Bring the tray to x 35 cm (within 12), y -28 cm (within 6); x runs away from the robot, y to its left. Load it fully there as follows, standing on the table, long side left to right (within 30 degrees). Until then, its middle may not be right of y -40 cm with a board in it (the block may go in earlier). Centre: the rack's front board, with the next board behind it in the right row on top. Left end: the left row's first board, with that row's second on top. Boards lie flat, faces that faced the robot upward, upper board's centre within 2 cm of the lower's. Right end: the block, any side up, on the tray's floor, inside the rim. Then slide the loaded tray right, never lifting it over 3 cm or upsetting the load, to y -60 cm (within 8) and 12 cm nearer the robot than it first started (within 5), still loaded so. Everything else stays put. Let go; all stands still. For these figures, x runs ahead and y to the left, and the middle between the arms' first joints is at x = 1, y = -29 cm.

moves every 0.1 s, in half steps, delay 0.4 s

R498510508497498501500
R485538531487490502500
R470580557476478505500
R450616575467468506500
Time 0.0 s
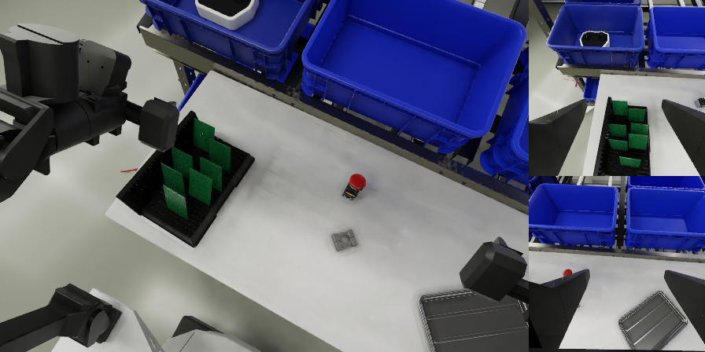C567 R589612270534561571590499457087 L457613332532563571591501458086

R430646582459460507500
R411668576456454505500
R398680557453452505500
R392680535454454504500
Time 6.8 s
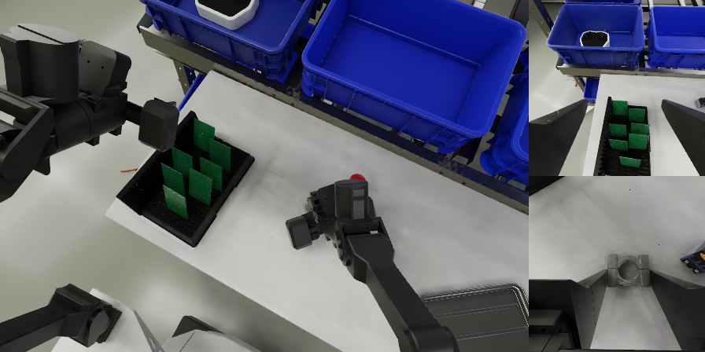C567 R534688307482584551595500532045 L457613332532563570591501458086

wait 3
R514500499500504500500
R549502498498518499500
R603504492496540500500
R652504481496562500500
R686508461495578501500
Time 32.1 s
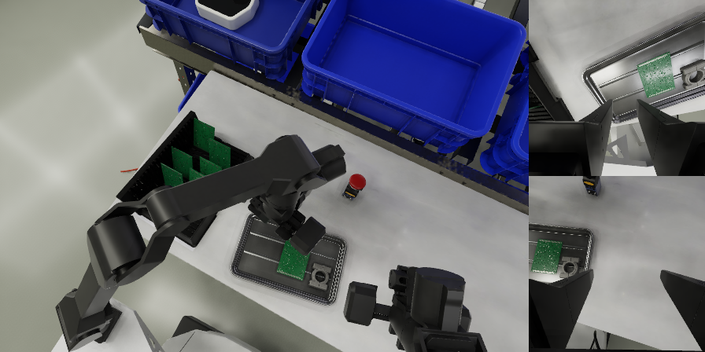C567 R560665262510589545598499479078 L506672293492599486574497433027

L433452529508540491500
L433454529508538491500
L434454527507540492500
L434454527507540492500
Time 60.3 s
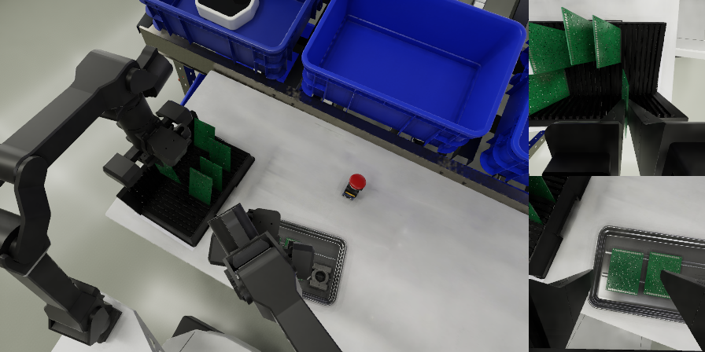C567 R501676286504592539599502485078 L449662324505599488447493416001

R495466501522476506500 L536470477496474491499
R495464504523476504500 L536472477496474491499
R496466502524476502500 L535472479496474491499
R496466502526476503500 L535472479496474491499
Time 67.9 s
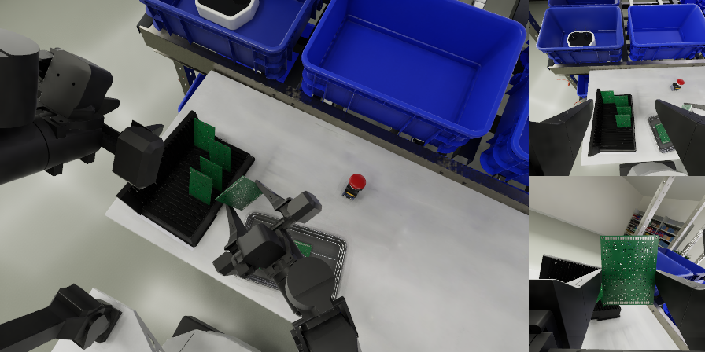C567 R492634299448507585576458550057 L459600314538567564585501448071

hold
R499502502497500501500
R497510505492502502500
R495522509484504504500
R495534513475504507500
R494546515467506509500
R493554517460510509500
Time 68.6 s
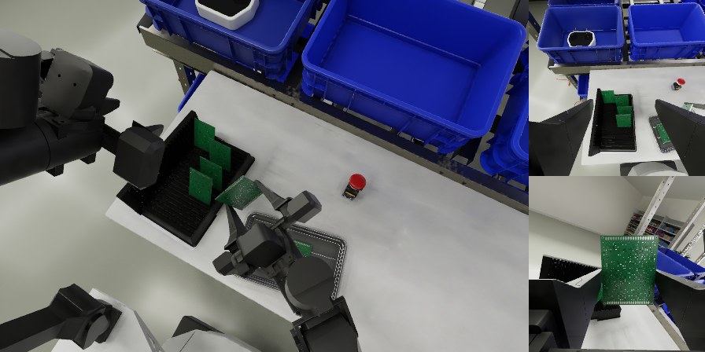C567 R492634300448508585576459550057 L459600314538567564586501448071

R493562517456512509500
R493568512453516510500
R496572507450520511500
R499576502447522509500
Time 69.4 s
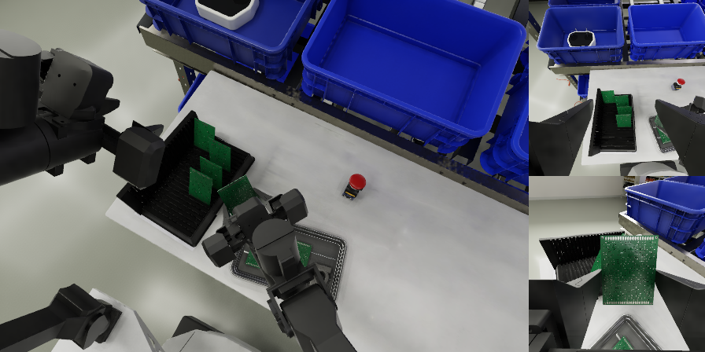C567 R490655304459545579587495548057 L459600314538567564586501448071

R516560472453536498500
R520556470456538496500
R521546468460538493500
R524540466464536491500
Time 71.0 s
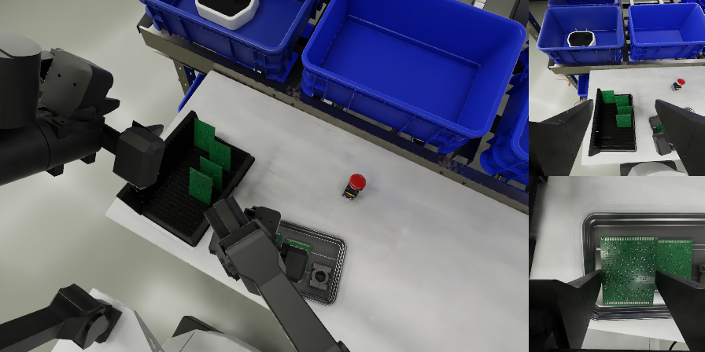C567 R502685285512596526595497468057 L459600314538567564586501448071

R501512498501498503500
R501524498
R499530497
R500522500
R500514500
R500506500499500502514
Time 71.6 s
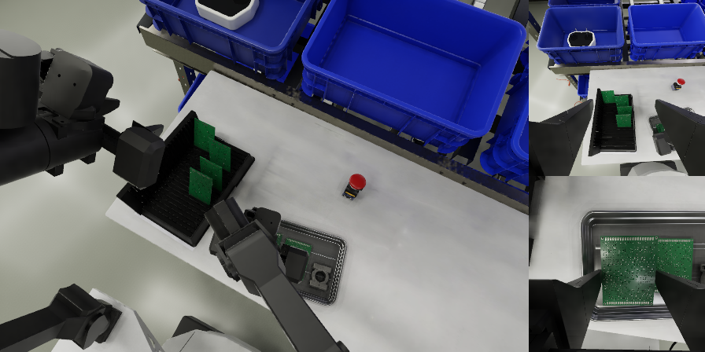C567 R502686285512596526595497468057 L459600314538567564586501448071

R500502500499500502510
R501500498500500500505
R501502498500500500494
R501500498500500500506
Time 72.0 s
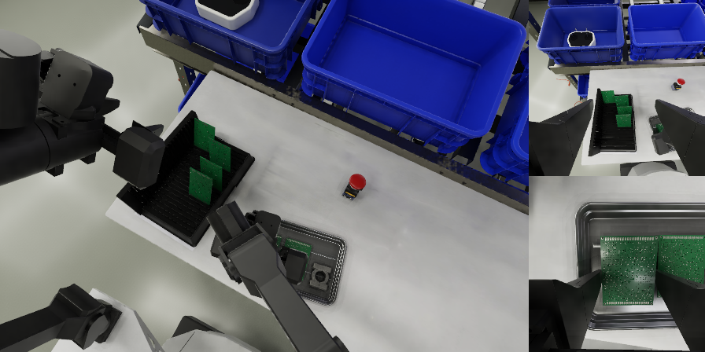C567 R502690285511596526595498468057 L459600314538567564586501448071

R501498503
hold
hold
hold
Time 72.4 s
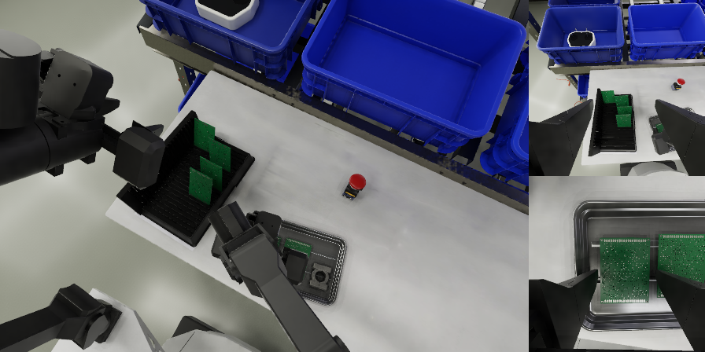C567 R502691285511596526595498468068 L459600314538567564586501448071

hold
R500480500
R501462498
R520432486502500501463
R540418470502500501463
R562420460501498498477
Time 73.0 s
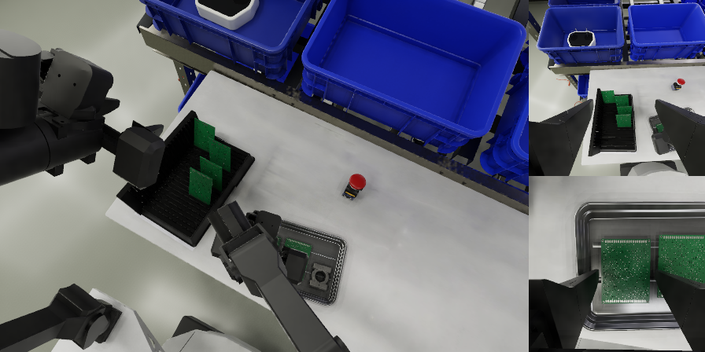C567 R502690285511596526595498468066 L459600314538567564586501448071

R571430456503496499500
R577438454503496499508
R579440455503496499500
R581438454504498498500
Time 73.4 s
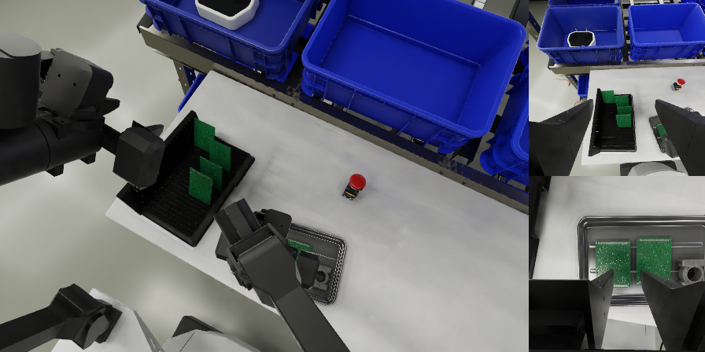C567 R507677281510596527595499468025 L459600314538567564586501448071

R580438453504498498500
R578440452504496500500
R580440453
R579440455503496499500
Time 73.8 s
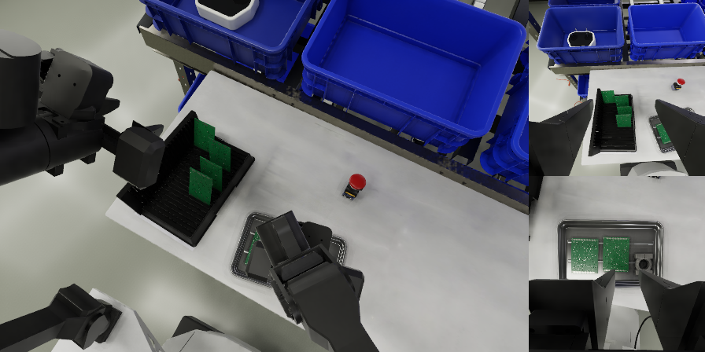C567 R522663272510595529596499471027 L459600314538567564586501448071

R579438455504496498500
R580440453504496498500
R580438453504498500500
R547462474
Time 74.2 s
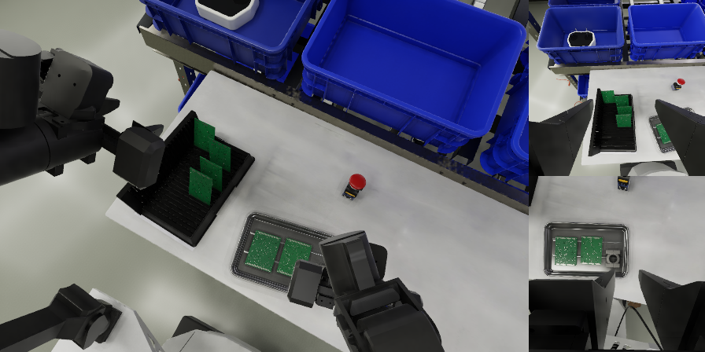C567 R538651263510594531596499472027 L459600314538567564586501448071

R514488492
hold
hold
hold
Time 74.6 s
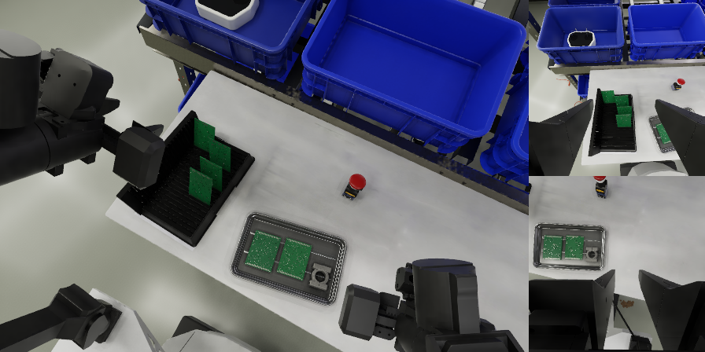C567 R553639255509594534597499475027 L459600314538567564586501448071

hold
L501502503
L507514508
L513530517499500497500
L518546524
L520560525498500496500
L522574526498500496500
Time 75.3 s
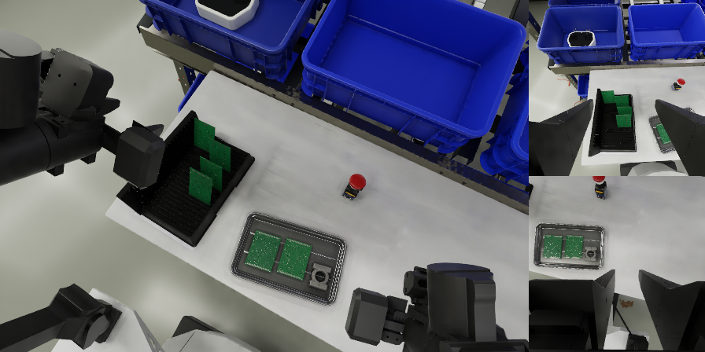C567 R554638254509594534597500475027 L460601315538567564586501448071

L522584526498500496500
L520596525496498495500
L517604519496500495500
L513610510499500495500
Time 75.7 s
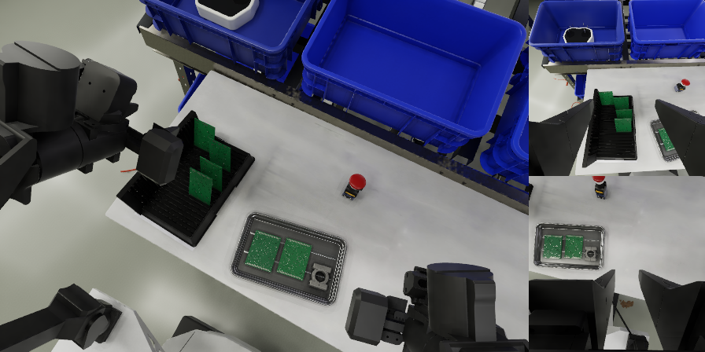C567 R554638254509594534597500475027 L463611319539567564586500449071

L508612502499500495500
L503610495
L497606489498498496500
L494598483499498495500
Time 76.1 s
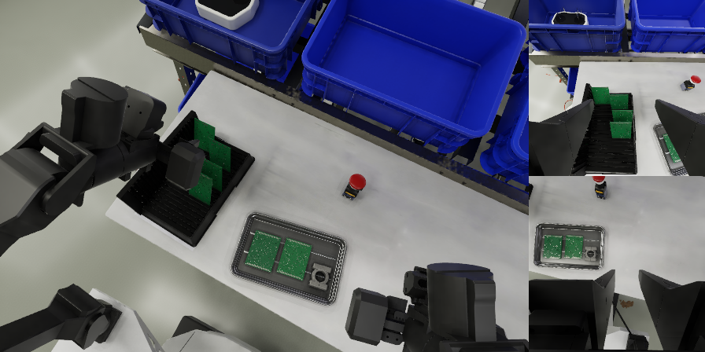C567 R554638254509594534597500475027 L466631323540567563586496449071

L491590479498500496500
L491576476498500496500
L491562479
L491544483
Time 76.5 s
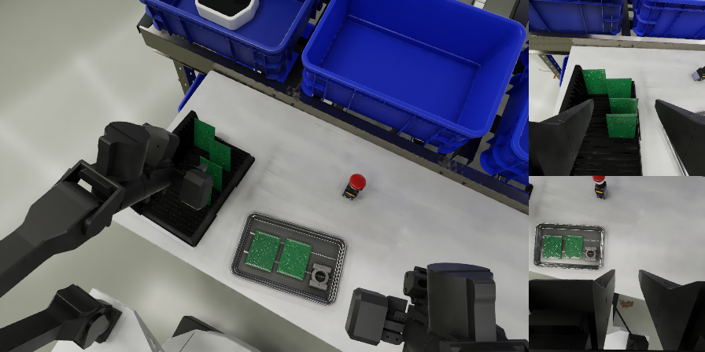C567 R554638254509594534597500475027 L466652322542566562586493450071

L494526490
L499510495
hold
hold
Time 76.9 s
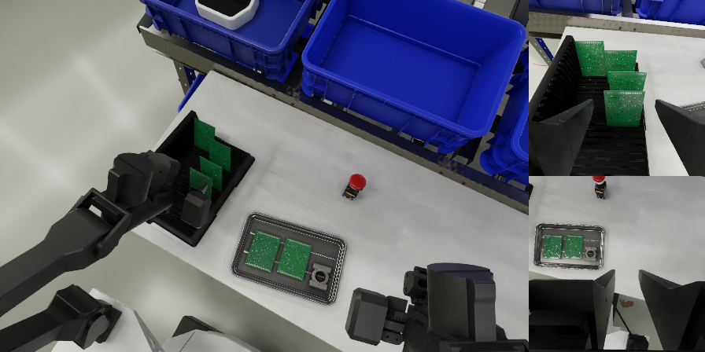C567 R554638254509594534597500475027 L464666317543566562586490450071

hold
hold
L508508507499502497500
L513516514
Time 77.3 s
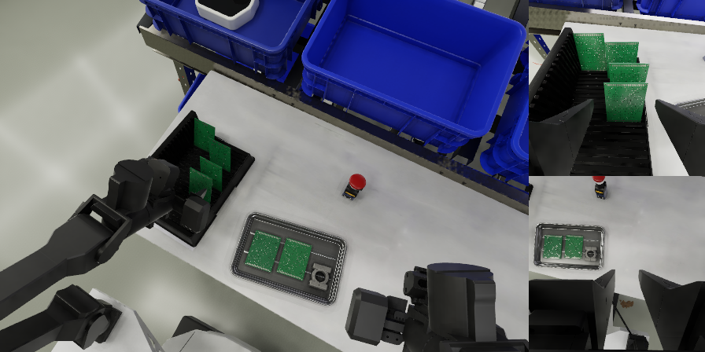C567 R554638254509594534597500475027 L464669316543566562586490450071

L515518518498502496500
L513520517
L512518516497502498500
L509512512
L507506508
L504504505500500500479
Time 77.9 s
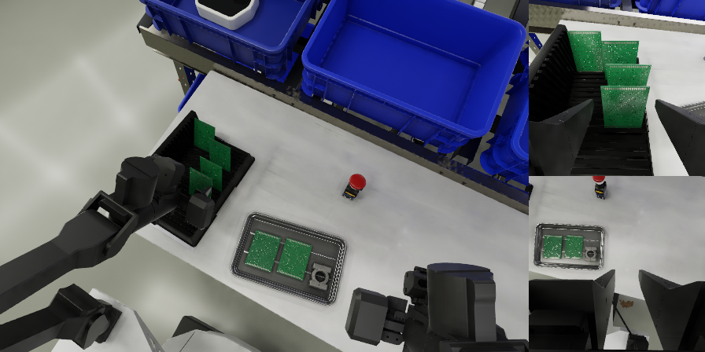C567 R554638254509594534597500475027 L466671319544566561586489450071

L502500501500500500479
L500500500500500500492
L500500500500500500494
L500500500500500500494
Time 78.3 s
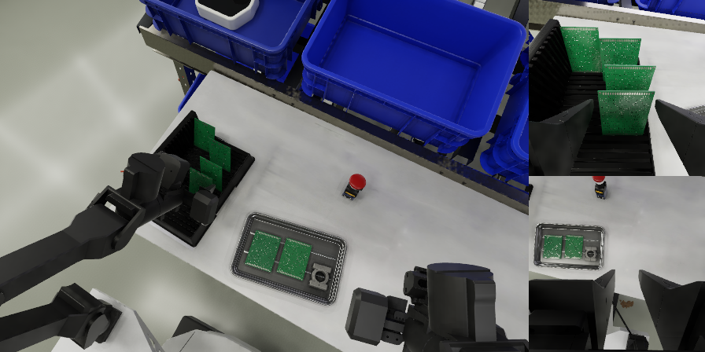C567 R554638254509594534597500475027 L468674321546566559585487449071

L500500500500500500494
L500488507500500500504
L504474514
L503436511
L502402504
L500434500
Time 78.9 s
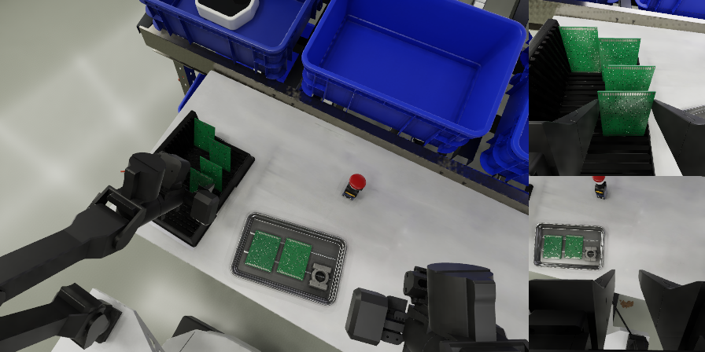C567 R554638254509594534597500475027 L468674321546566559585487449057

L500478500
hold
hold
hold
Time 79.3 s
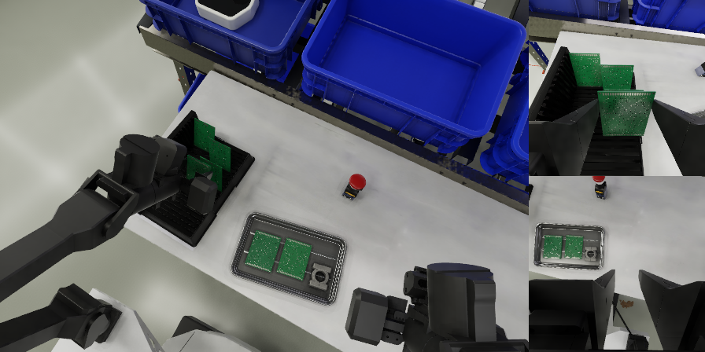C567 R554638254509594534597500475027 L468661323546566559585487449057

L504500500
L515502497493500500500
L532506496484502500500
L550508494474502501500
L563510490468502503500
L577514482464502507500
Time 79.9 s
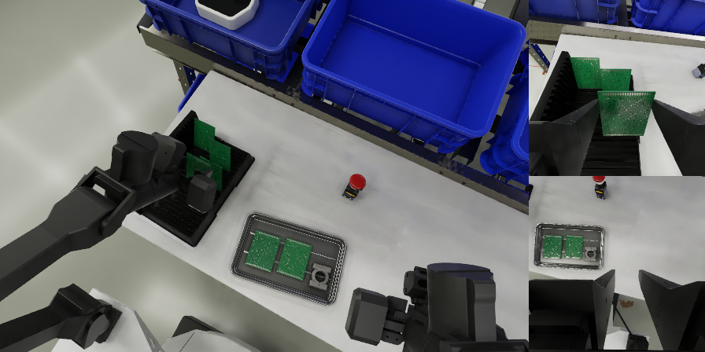C567 R554638254509594534597500475027 L469660323546567559585486449057

L586522475460500509500
L592526465460500514500
L592532456460498518500
L592536444460498521500
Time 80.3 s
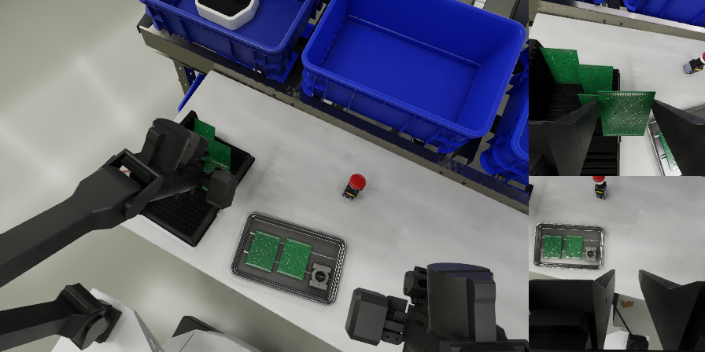C567 R554638254509594534597500475027 L480662321545577545585479451057

L587538437461498524500
L579542430465496529500
L570544425471496530500
L560542424476496530500
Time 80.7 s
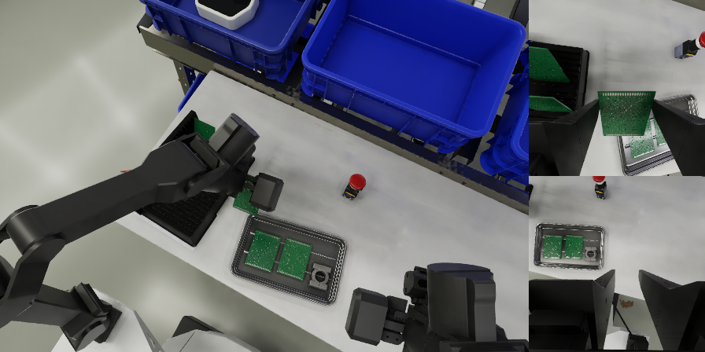C567 R554638254509594534597500475027 L498667313536591521587476457057

L547540426481496529500
L536536433485496526500
L527530444490496522500
L518522460493496517500
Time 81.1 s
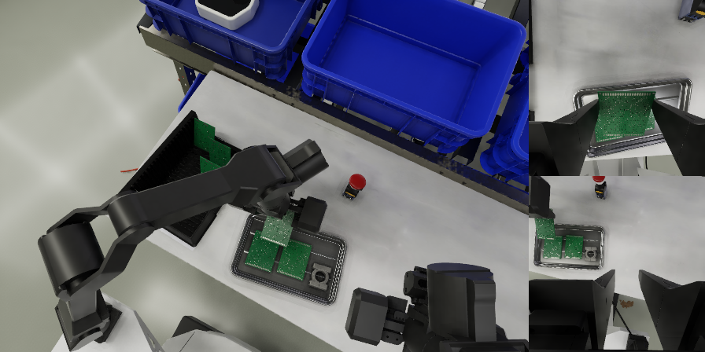C567 R554638254509594534597500475027 L512675301519598503592483464057

L509512475497498510500
L503504490
hold
hold
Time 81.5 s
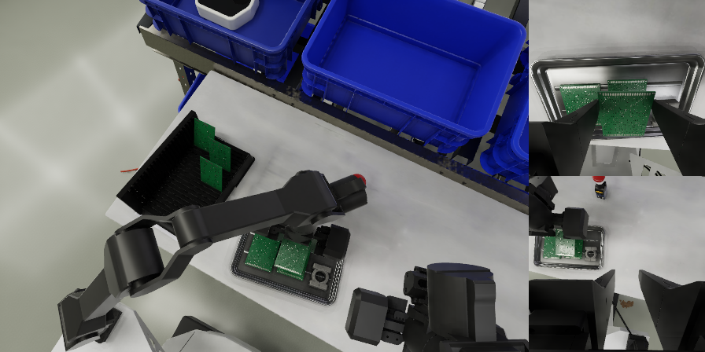C567 R554638254509594534597500475027 L519682287500600492594497467057

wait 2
L500508507499496502500
L500516516496494502500
L498524512
L498526503
L501520498
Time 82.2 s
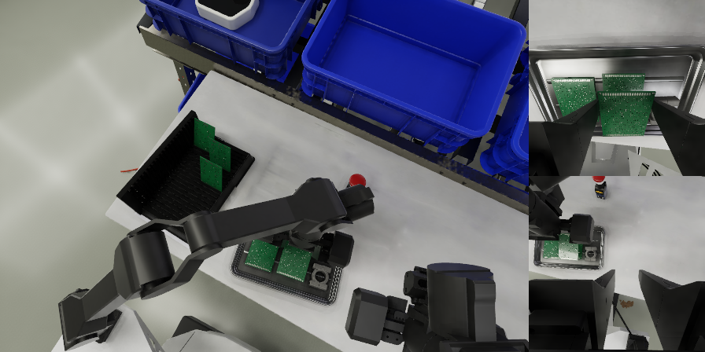C567 R554638254509594534597500475027 L520684284496600491595501468057

L499516497
L500508500500500500514
L500504500500500500509
hold
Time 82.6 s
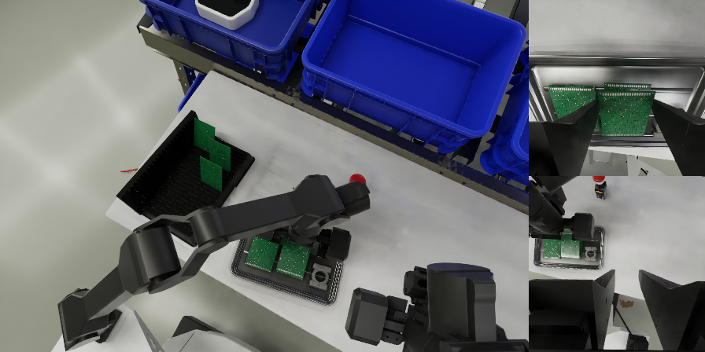C567 R554638254509594534597500475027 L520688286495599490596501471057

L500500500500500500495
hold
hold
hold
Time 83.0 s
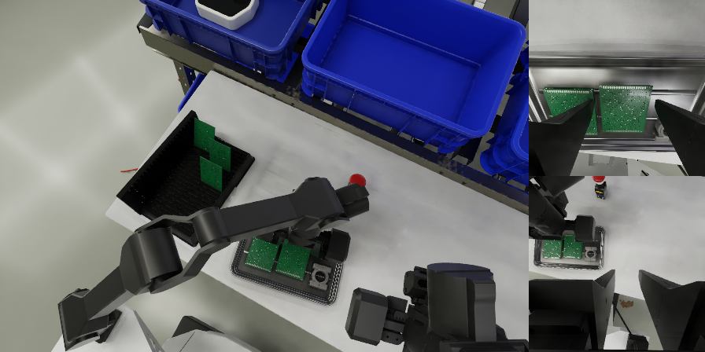C567 R554638254509594534597500475027 L520690286495599490596501470066

hold
L499480502
L500460500
L470436515513506494500
L441422531526514487500
L428418542534520485500
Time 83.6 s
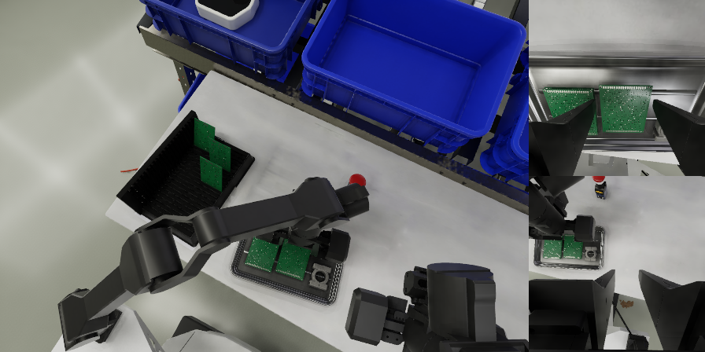C567 R554638254509594534597500475027 L520690286495599490596501470066

L426416541533520487500
L427418539531518486500
L427416539531518486500
L457450524519512490500
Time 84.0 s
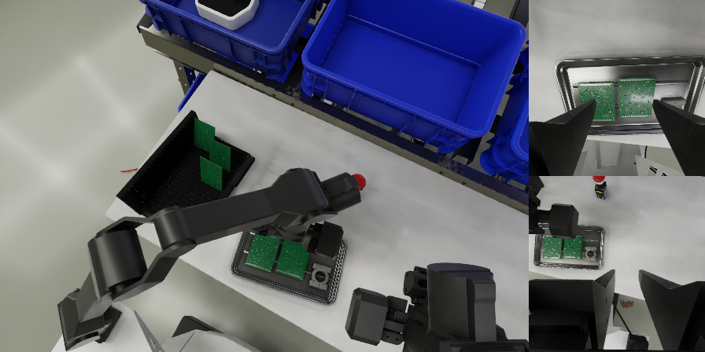C567 R554638254509594534597500475027 L515678289499600498594500467066

L484484507508504498500
hold
hold
hold
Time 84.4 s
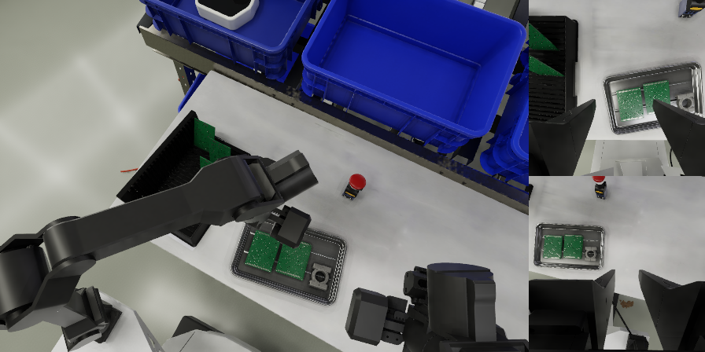C567 R554638254509594534597500475027 L499660298512597520588499453066

hold
R500506509
R493528533495500501500
R487560559487502502500
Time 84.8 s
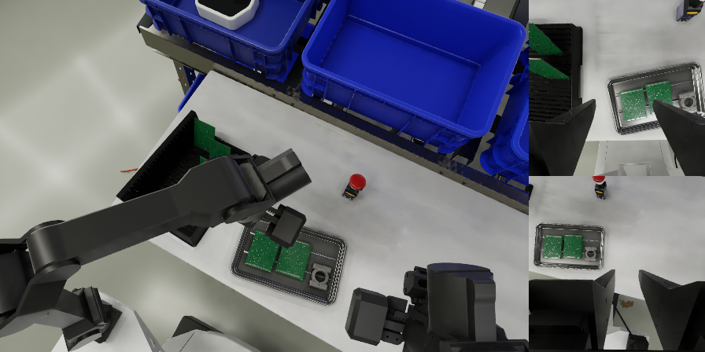C567 R554638254509594534597500475027 L499659298513597522588499452066

R479592580483502506500
R474616586480504507500
R470634580478504506500
R470642565479504504500
R474634550482504503500
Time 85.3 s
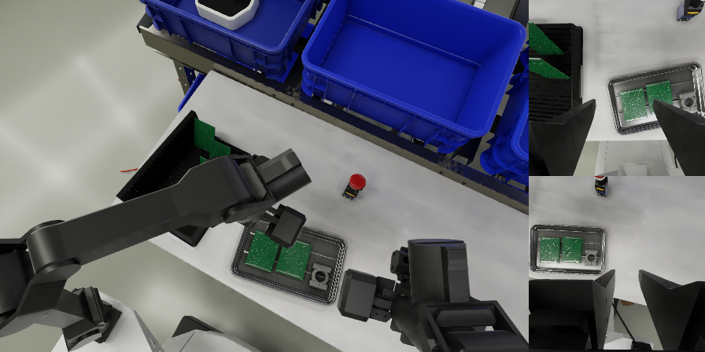C567 R553644260509595530597499475027 L499659298513597522588499452066

R480610530486502504500
R487570515490502501500
R495528504
R499504502
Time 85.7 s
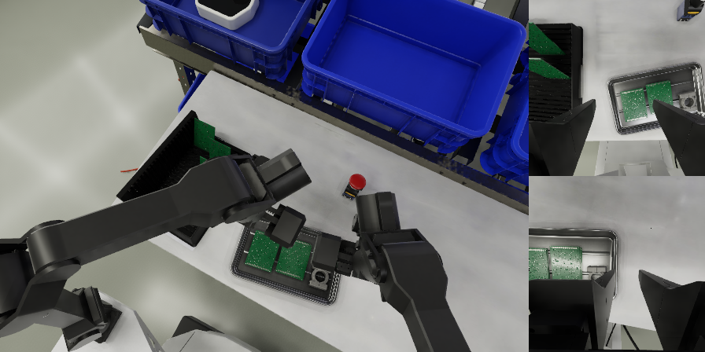C567 R547673277506599515596499472027 L499659298513597522588499452066

hold
hold
hold
R500506500
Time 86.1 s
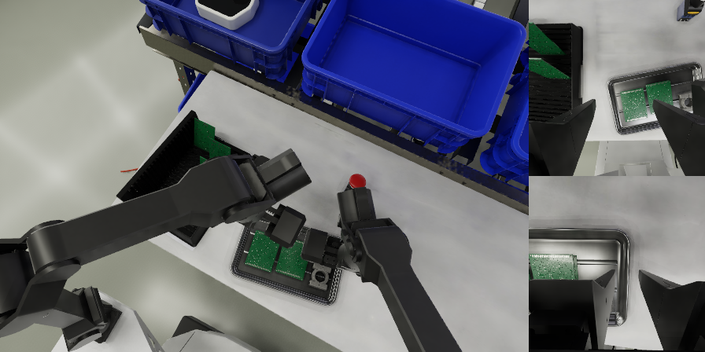C567 R544685279504600508596498471027 L499659298513597522588499452066

R501514498
R501516498502502501500
R500516500
R498514499
R499512497
R501512498
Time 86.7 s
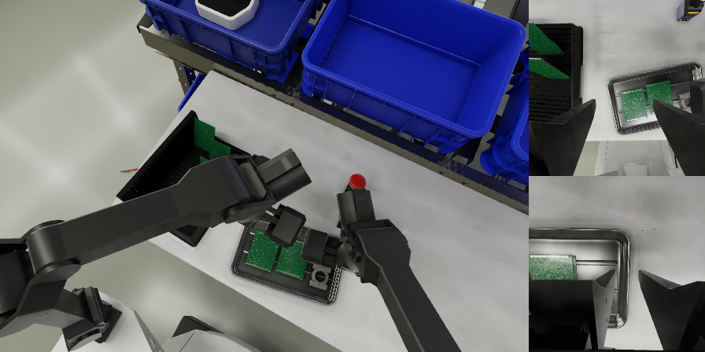C567 R544687279504600509596498471027 L499659298513597522588499452066

R501512498
R500510500
R500510500500502500500
R499510497
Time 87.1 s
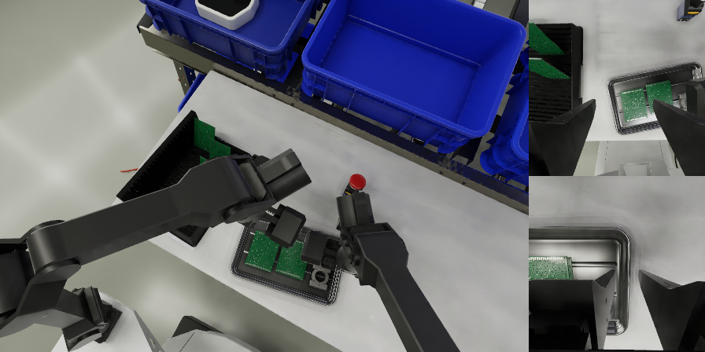C567 R545689279504599510595499470027 L499659298513597522588499452066

R499510497
R500508500
R500504500500500500473
R501502498500500500473
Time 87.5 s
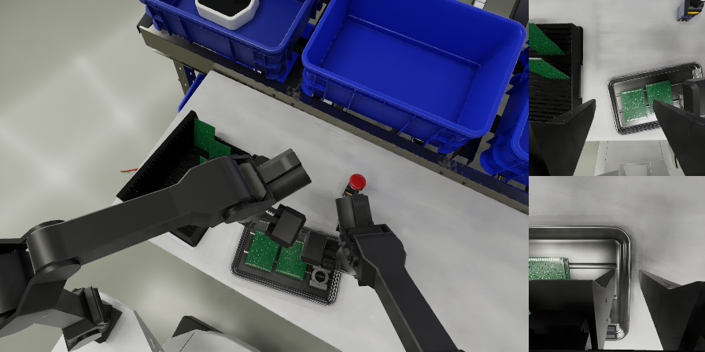C567 R545691279504599510595499470027 L499659298513597522588499452066

R499502497500500500486
R501502498498500499488
R501502498498500499488
R500500500500500500488
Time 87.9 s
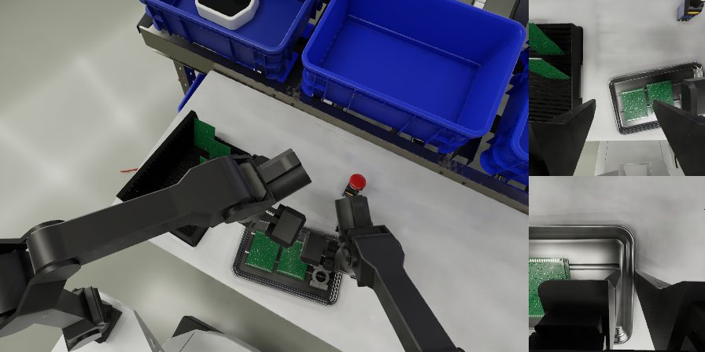C567 R544692279504599510595499469014 L499659298513597522588499452066

R500492500
R501484498
R500488500
R499494502
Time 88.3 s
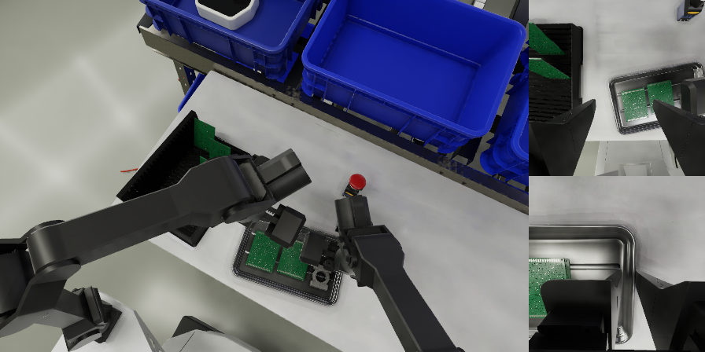C567 R544692279504599510595499469013 L499659298513597522588499452066

hold
hold
R507500500
R531500495500502500490
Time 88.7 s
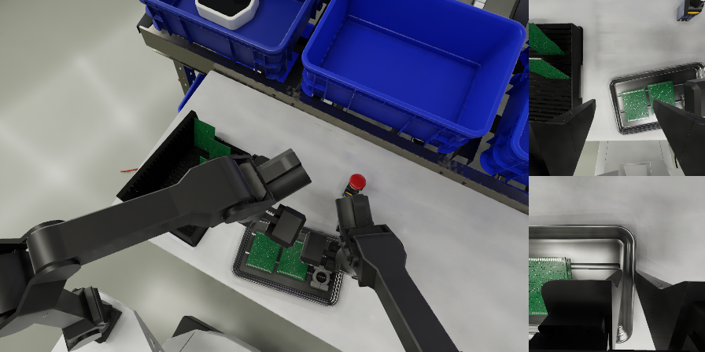C567 R544690279504599509595499469012 L499659298513597522588499452066

R565500487
R595498476497504501490
R614498462497506501490
R625498447500506500490
R629500431500506500490
R628500417500506500490
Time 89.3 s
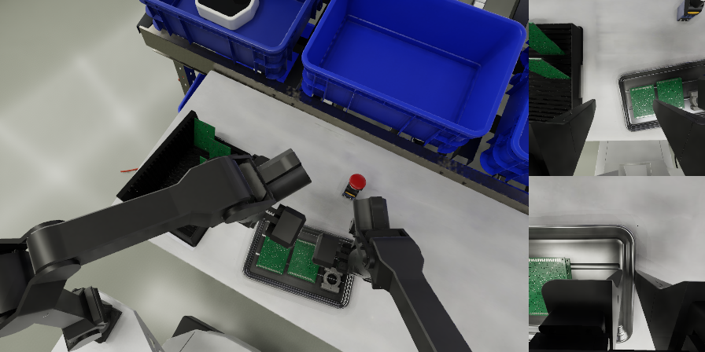C567 R553690277504600509595499467011 L499659298513597522588499452066

R619500404500506500490
R605500397500506500491
R587502396502506501491
R569502399502506501491
